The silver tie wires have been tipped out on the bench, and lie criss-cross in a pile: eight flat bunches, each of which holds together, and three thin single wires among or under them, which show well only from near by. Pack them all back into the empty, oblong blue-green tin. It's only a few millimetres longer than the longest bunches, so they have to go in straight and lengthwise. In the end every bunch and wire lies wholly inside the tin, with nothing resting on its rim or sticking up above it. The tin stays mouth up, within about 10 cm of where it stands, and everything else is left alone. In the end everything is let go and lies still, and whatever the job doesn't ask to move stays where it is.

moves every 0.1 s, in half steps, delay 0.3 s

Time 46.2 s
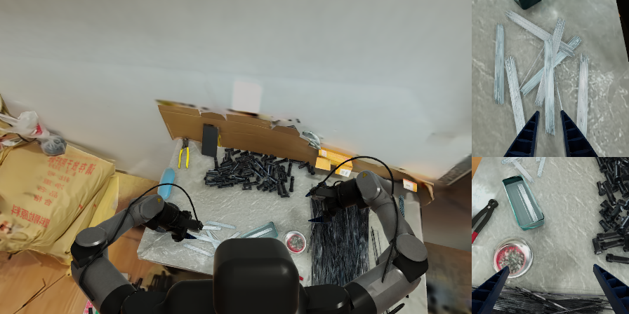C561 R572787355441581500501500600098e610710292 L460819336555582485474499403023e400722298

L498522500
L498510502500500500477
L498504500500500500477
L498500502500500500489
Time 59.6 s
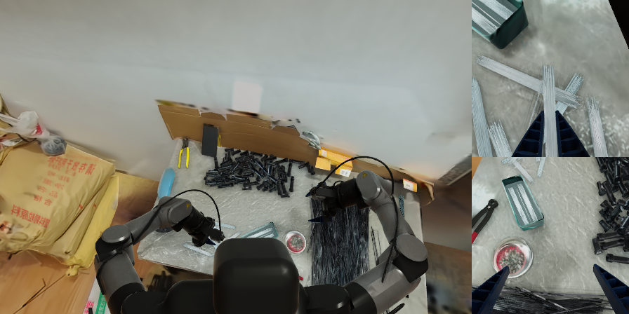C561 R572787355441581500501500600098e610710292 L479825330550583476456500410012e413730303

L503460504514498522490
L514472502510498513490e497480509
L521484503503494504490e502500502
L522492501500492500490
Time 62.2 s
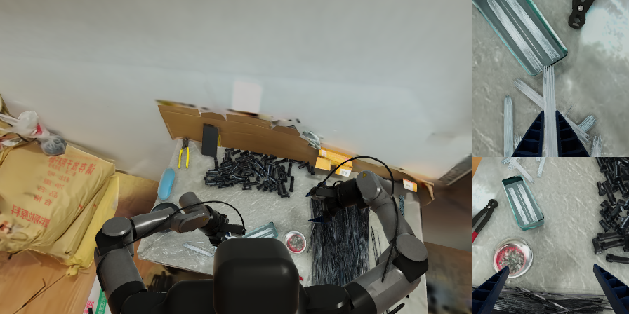C561 R572787355441581500501500600098e610710292 L495814332544590492484499401012e415725307

L545498505501482496490e521524495
L558498511501470496490e531532493
L549496503499480494490
L541498502499484496490
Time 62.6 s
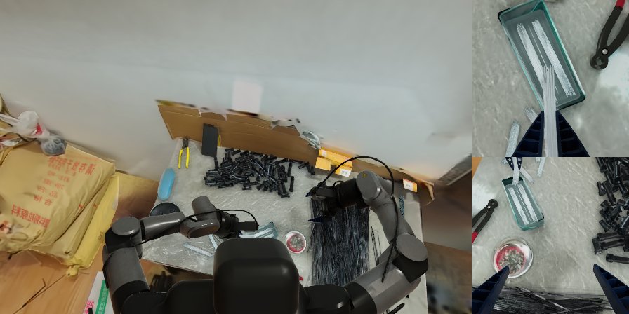C561 R572787355441581500501500600098e610710292 L507814335547588503506500400012e421729308

L542500510501476496490
L548500507501478496490
L525502504500488498490
L521500505500490498490
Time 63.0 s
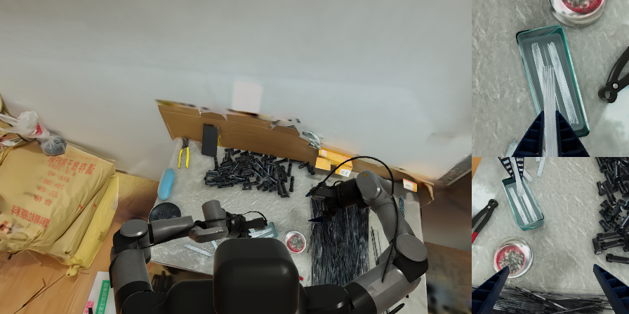C561 R572787355441581500501500600098e610710292 L518813336549586511522500403012e426733307

L518502511502488498490
L521502507502488498490
L513504506500490500490
L511502504500492500490
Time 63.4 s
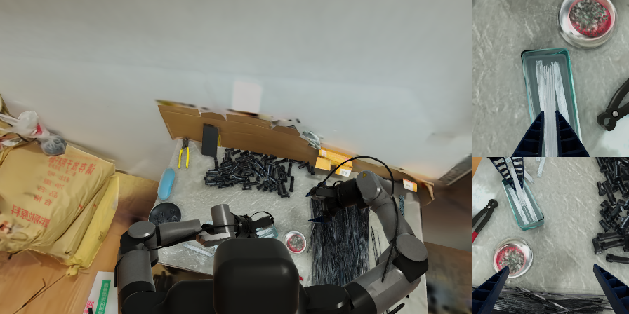C561 R572787355441581500501500600098e610710292 L523813336549586515529500404012e430736307

L509502507500492500490
L509502507500492498490
L507504507500492498490
L507504507500492500490
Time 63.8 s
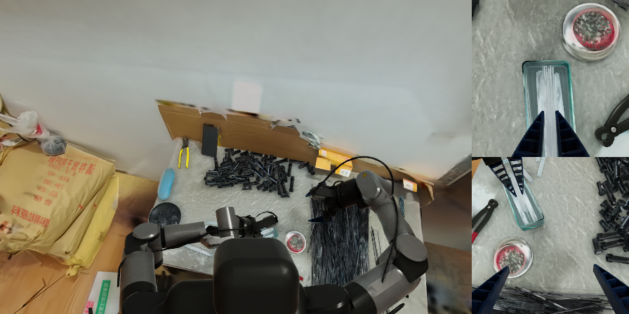C561 R572787355441581500501500600098e610710292 L527813337549585519535500406012e433737306

L505502505
L501502504
L497504507
L497502507
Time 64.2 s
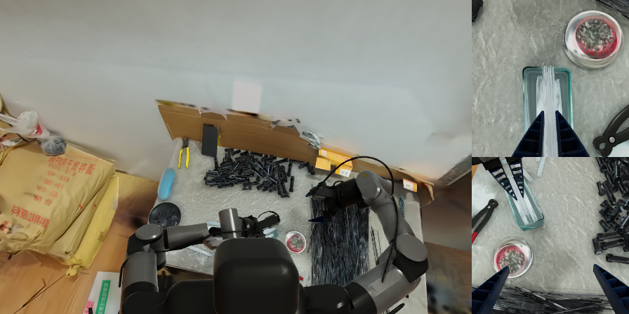C561 R572787355441581500501500600098e610710292 L529813337549585521539500408012e435739306

L497502505
L497502505
L497502505
L496502503
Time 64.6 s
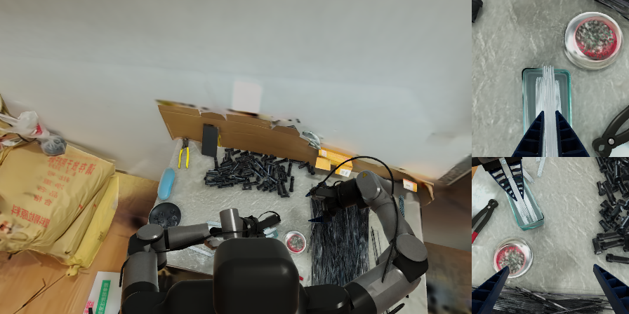C561 R572787355441581500501500600098e610710292 L530813337549585521539500408012e435739306

hold
hold
hold
hold
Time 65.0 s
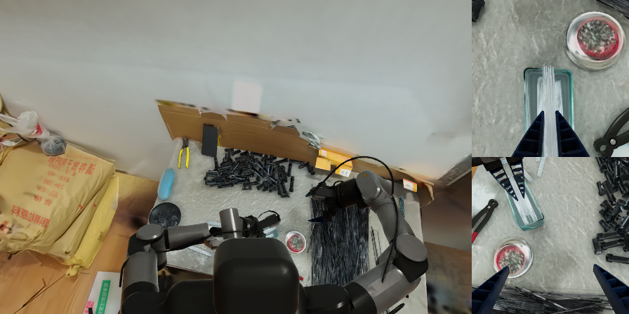C561 R572787355441581500501500600098e610710292 L529813338548585521540500408012e435739305

L500512500
L500522498
L495528495
L495526493
L493526493499502504490
L495522493497502507490
L497516494497500505490
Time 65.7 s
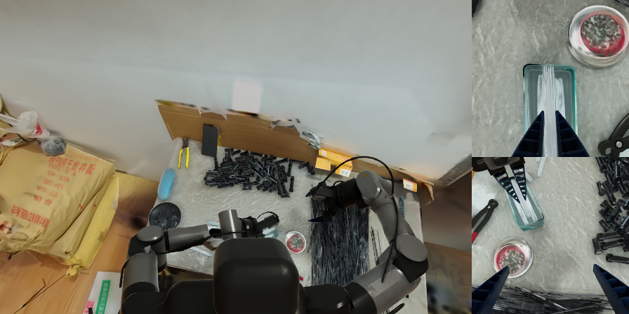C561 R572787355441581500501500600098e610710292 L529817338549585521540500408012e435740305

L500512498497500505490
L502512498497500507490
L504512499499502506490
L504512499497502507490
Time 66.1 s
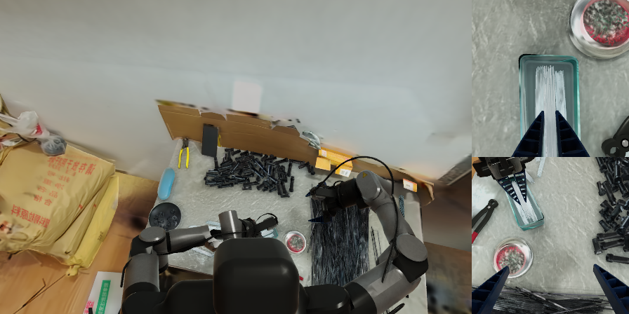C561 R572787355441581500501500600098e610710292 L527821337546587520540500408012e437741304

L502512500497500507490
L502508500499500506490
L502504498501502504514
L502500500500502500506
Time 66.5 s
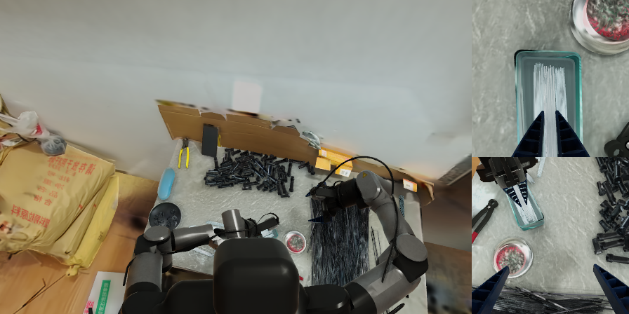C561 R572787355441581500501500600098e610710292 L527824337542589518540500408012e440741305

hold
hold
hold
hold
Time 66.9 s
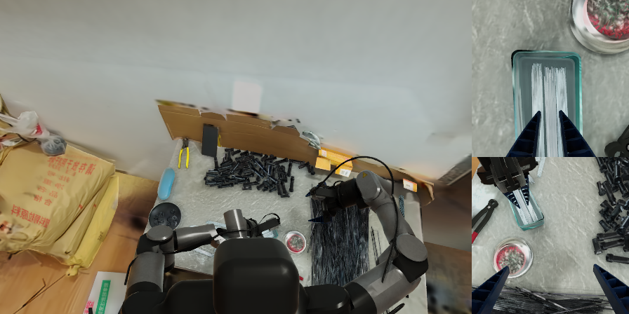C561 R572787355441581500501500600098e610710292 L528824337541590517539500408019e442740305

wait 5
L500474500
L500448500
L479450493500510500500
L449468488500520500500
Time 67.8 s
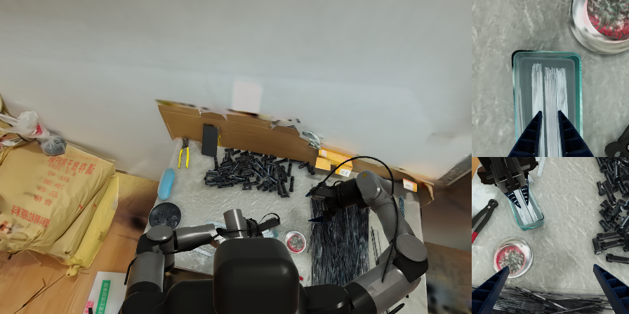C561 R572787355441581500501500600098e610710292 L527824337540590517540500408017e440739306

L444484491500516500500
L448490488500518500500
L440496481500522500500
L429500483500522500500
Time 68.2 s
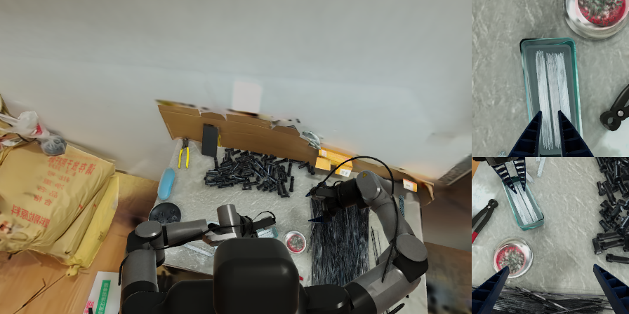C561 R572787355441581500501500600098e610710292 L519816336541590514531500405017e431735307

L455500485498514500500
L455500485498514500504
L444498480500522498500e453492481
L427502483500522500500e446490476
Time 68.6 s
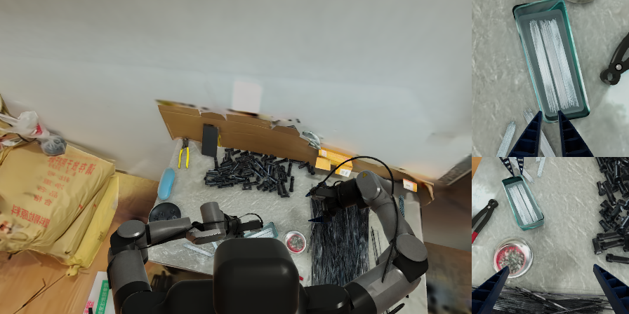C561 R572787355441581500501500600098e610710292 L507816334542591508518501402017e420732306

L455500487498514500500
L458498488498514500500
L445496484500520500500
L427498485500522500500
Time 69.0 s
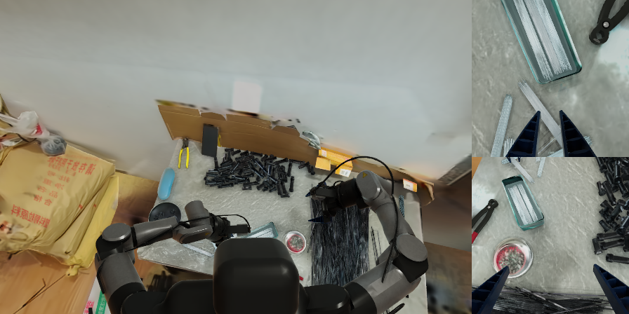C561 R572787355441581500501500600098e610710292 L495816331542591502504500400021e412729303

L453500485498516500500
L453500487498514500505
L441500485500520500505
L427502487500518502500
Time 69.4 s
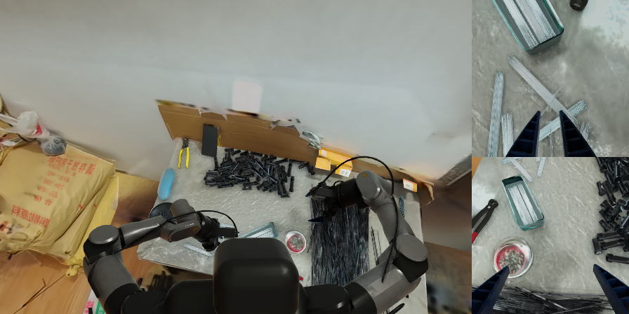C561 R572787355441581500501500600098e610710292 L485816329542591496491500400021e405725301

L452500489498512500500e477498479
L460500492498512500500e483502482
L464500491500512500500
L463502494500508502500
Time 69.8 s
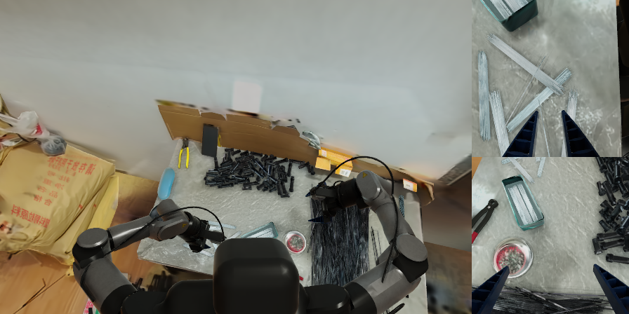C561 R572787355441581500501500600098e610710292 L472816326540591490476500403025e399722297

L473502494500508500500
L477500495500506500500
L481500495498504500500
L485500496498504500500
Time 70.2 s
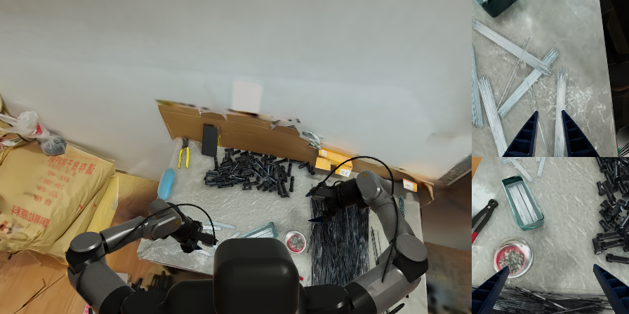C561 R572787355441581500501500600098e610710292 L465816325539591487468501405025e397722295

L488500498500504500500
L487500496
L487500496500504500500
L491500495
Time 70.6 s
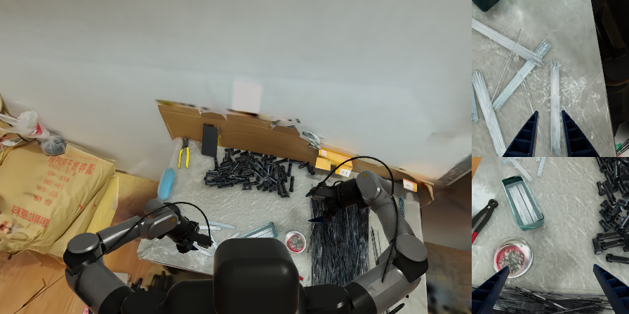C561 R572787355441581500501500600098e610710292 L462816325539591486465500406025e396721294

L493500497
L496500499
hold
hold
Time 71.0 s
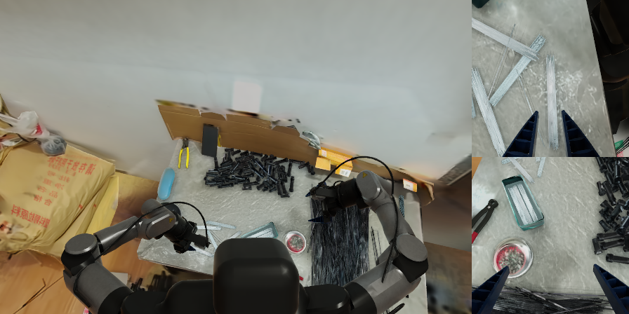C561 R572787355441581500501500600098e610710292 L460816324538591485463500407025e395720293

hold
L500522498
L498544498
L499550494
L499546496498500498500
L499534496
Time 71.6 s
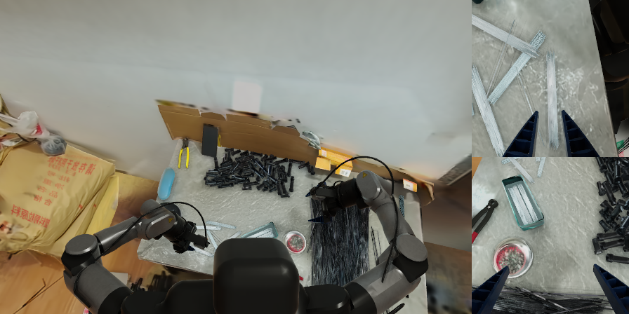C561 R572787355441581500501500600098e610710292 L459820325539591486463501407025e396722293

L501526496
L504514497500500500475
L502506498500500500475
L500502498500500500488
